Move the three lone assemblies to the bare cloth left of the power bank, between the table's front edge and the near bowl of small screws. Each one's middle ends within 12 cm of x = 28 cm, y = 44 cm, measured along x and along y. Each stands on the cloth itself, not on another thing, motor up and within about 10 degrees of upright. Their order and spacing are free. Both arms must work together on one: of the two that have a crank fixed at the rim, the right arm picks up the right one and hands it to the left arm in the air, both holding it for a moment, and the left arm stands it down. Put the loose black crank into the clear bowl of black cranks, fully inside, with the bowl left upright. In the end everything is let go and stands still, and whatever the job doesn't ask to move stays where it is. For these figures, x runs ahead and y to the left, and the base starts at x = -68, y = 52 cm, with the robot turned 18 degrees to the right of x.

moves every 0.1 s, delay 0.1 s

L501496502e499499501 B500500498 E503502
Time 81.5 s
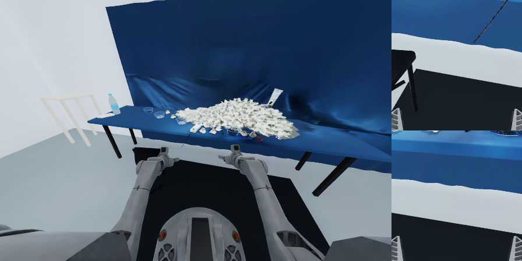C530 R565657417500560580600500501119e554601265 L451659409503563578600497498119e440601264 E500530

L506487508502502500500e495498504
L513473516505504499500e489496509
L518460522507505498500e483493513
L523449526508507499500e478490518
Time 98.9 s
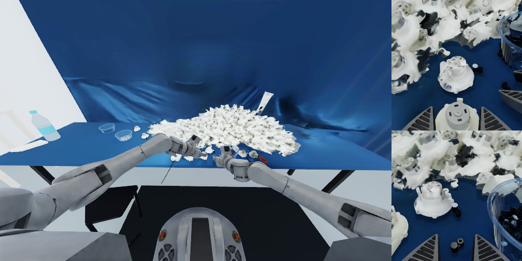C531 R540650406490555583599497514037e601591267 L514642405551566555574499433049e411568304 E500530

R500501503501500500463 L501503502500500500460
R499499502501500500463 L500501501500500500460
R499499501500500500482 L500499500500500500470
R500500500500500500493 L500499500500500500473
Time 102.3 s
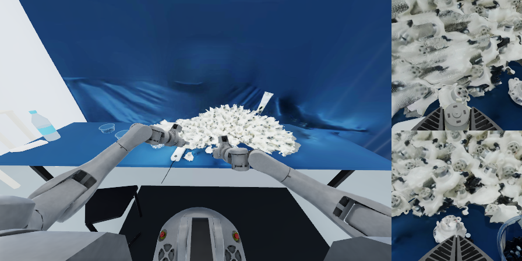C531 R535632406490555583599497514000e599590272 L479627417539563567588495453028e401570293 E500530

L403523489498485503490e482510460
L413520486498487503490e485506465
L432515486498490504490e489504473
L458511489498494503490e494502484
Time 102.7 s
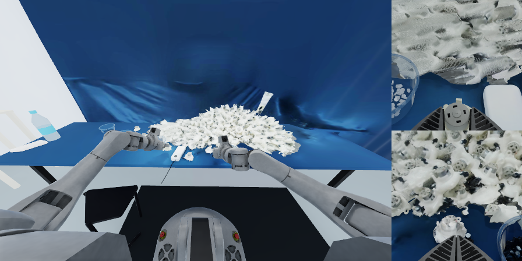C531 R535632406490555583599497514000e599590272 L442632415524565572596497472028e394574279 E500530

L483506494e497501492
L494503498
L496501499
L497501499
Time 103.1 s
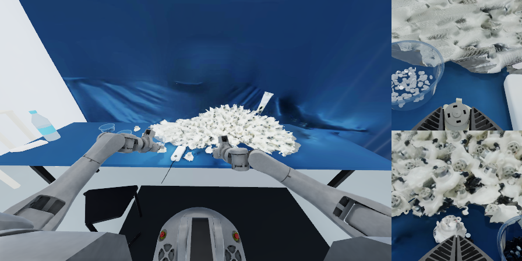C531 R535632406490555583599497514000e599590272 L435634413520566572597497475028e393574276 E500530

L497500500
L497499500
L497500500
L498500500
hold
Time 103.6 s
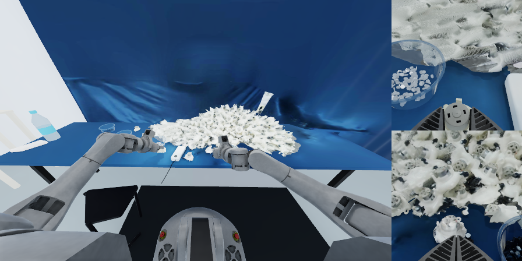C531 R535632406490555583599497514000e600590272 L435634413520566572597498475028e393574276 E500530

R501511504501495500519
R502519507502491500519
R505522505501492499516
R504519503501493500512
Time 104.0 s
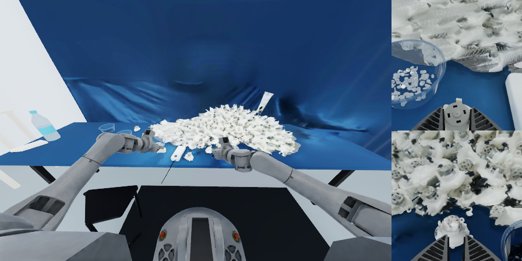C531 R534635408483553583598497522017e602589271 L435634413520566572597498475028e393574276 E500530

R503515503501494500510
R503514502500495500505
R501512501500495500500
R502508502501496499500
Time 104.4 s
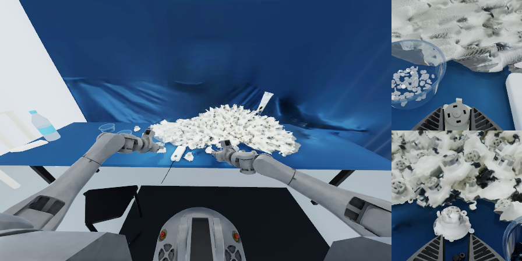C531 R535641410476553581596498529026e605587269 L435634413520566572597498475028e393574276 E500530

R502507501501497499500
R500506501
R500506501501497500500
R499506501501497500500
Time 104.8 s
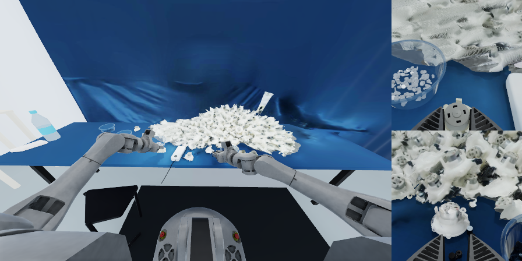C531 R535643410473552581594497533026e606586269 L435634413520566572597498475028e393574276 E500530

R501506501
R499504500
R498501499
R497501499
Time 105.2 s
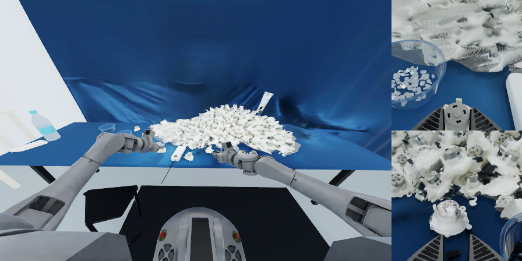C531 R536645411472552581594497534026e606586269 L435634413520566572597498475028e393574276 E500530

R498501499
R498501498
hold
hold
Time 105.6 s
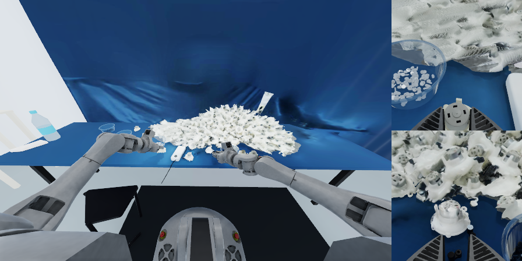C531 R536645411472552581594497534026e606586269 L435634413520566572597498475028e393574276 E500530

hold
R498505500500499500500 L508510497
R497509501 L516520494
R497513504 L516523495
R497513506 L507518498
R498509506 L501512500
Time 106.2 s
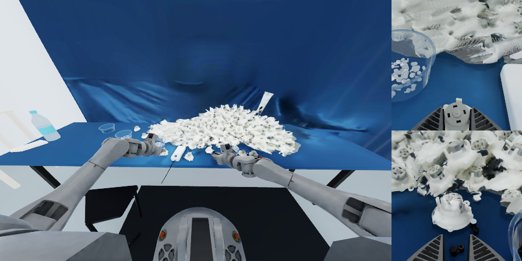C531 R535648411471552581593497535026e604587269 L438639411519566572597499475028e395577275 E500530

R498505504 L502510499
R499501503500500500474 L502506500501500500523
R499500502500499500474 L502503499500500500523
R500500501500500500485 L502502499500501500521
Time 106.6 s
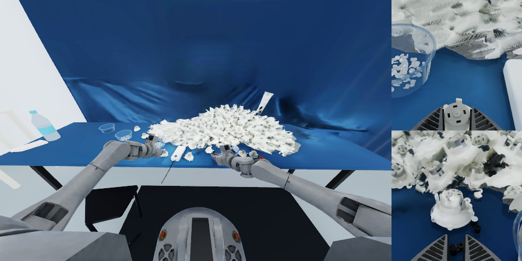C531 R534651413471552581593497535016e603589270 L438643412519566573597499476028e395577274 E500530

R501500500500500500485 L503501499
R501500500500500500485 L502500500
hold
hold
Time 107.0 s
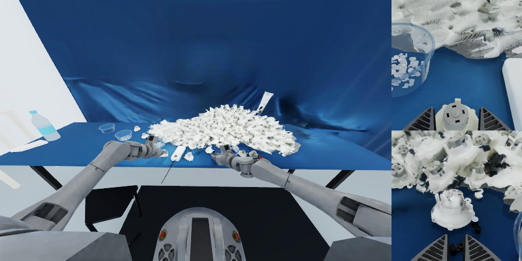C531 R534651413471552580593497536016e603588270 L438643411519566573597499475049e395577274 E500530

R500496500 L501495499
R500494501 L500490497
R501478501 L499477492
R502461502 L500467488
R502463502 L501478492
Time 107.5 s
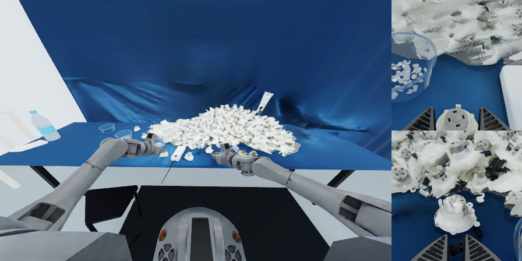C531 R533646412470552580593497536016e604587271 L438636410519565573597499475049e394576273 E500530

R501477501 L502495496
R502485501 L502501498e494492500
R502487502 L502501498e494491500
R502490501 L498499500
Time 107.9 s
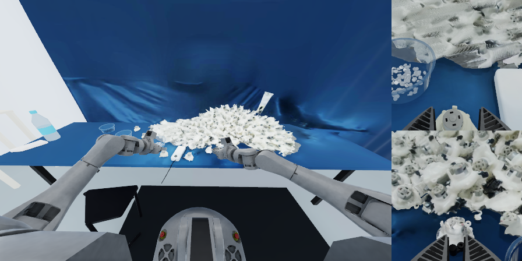C531 R533638412470552580593497536016e606585272 L439633408520566573597499475049e393575273 E500530

R501491501
R501492501
R502492502
R502492502
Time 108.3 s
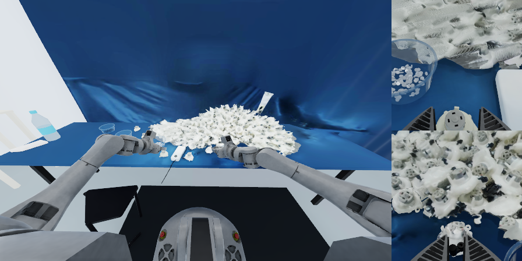C531 R533635412470552580593497536016e607584272 L438632409519566573597499475049e392574273 E500530

R502492502 Le495492501
R501494501 Le495492501
R501496501 L496498502
R501497501
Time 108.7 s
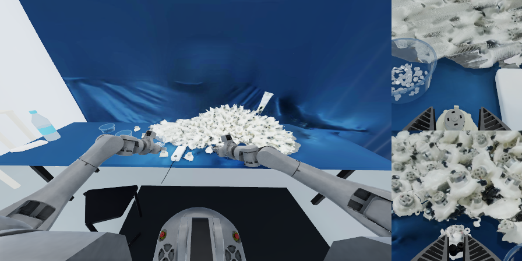C531 R533633412470552580593497536016e607583273 L438633408519566573597499475049e391572273 E500530

R502497501
R502497501
hold
hold
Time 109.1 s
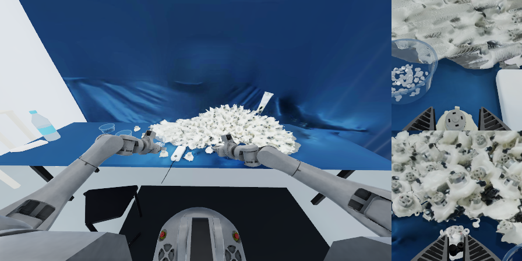C531 R534632413470552580593497536016e607583273 L438633409519566573597499475049e391572273 E500530

hold
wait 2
R516503504497499497490e506491507
R554503508489497493490e520468517
R588493508483497492490e531449521
